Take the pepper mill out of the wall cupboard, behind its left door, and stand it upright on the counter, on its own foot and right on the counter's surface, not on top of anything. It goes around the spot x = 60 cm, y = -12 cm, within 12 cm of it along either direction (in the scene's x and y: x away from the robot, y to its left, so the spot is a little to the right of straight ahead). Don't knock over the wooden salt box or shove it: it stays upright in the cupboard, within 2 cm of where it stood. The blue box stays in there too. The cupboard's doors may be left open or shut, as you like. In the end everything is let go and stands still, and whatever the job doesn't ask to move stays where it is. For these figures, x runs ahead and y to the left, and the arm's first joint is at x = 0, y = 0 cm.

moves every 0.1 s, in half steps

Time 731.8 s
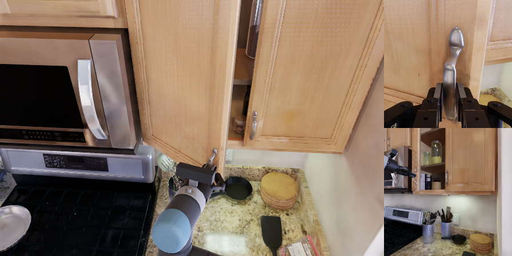C537 R513656406533526591594500466013

R460500467500506500490
R459498468
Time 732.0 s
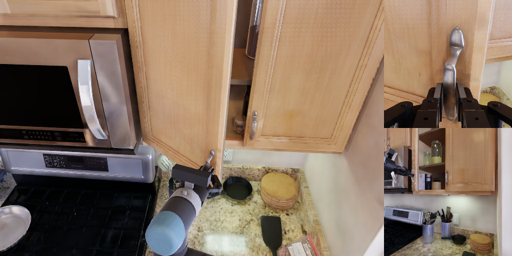C537 R510656404535526590593500464013

R457498467502506501490
R456498469
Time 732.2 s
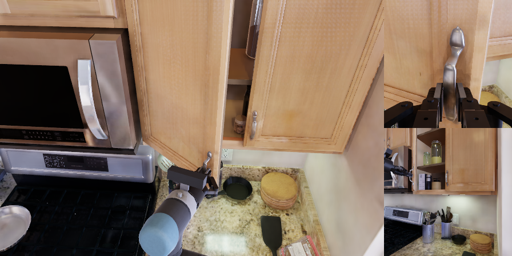C537 R509656403536527590593500463013

R454498467502506501490
R459498471
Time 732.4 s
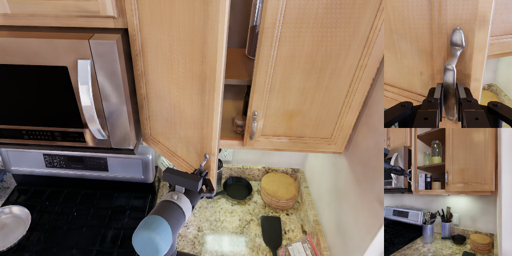C537 R506656401537527589592500462013

R456498471502504501490
R456498471501504498490
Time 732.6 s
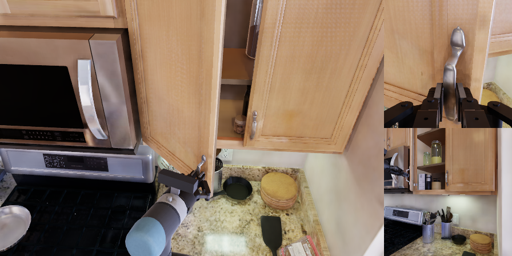C537 R504656399538527588592500460013

R454498472501504498490
R454498472501506498490
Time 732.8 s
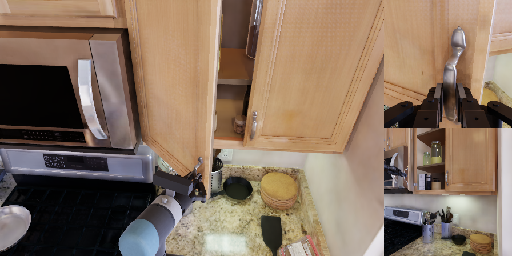C537 R501656398540526588591499459013

R452498470
R457498474502506501490
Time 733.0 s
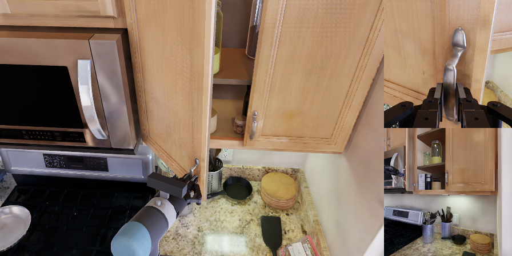C537 R499656396541526587591499458012

R457498477
R457498477502506501490
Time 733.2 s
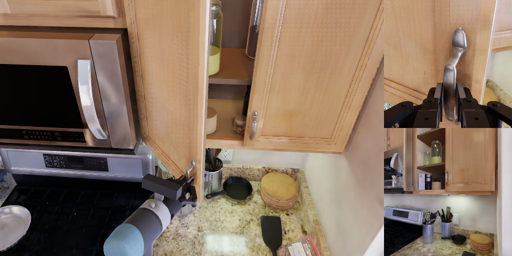C537 R496656395542526587590499457012

R456498479502506501490
R454498477502506501490
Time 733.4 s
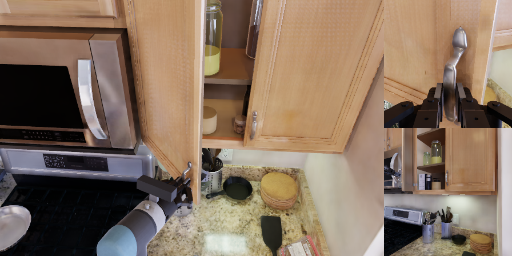C537 R494656393543526586590500456012

R454498477502506501490
R459498481
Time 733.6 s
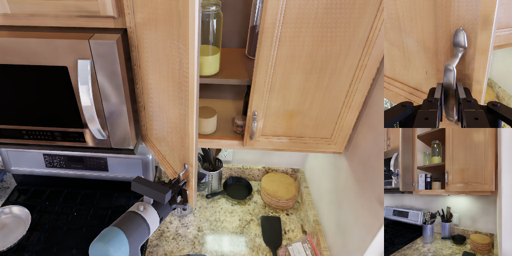C537 R492656392544526586589500455012

R459498481500506500490
R458498483500506500490
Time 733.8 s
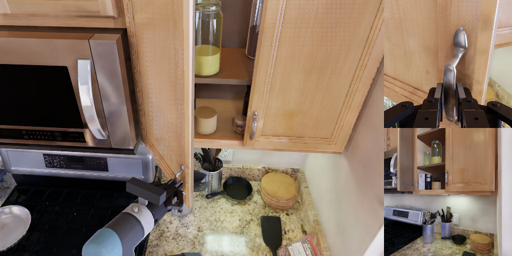C537 R489656391545526585588500453012

R456498481500506500490
R453498482500508500490
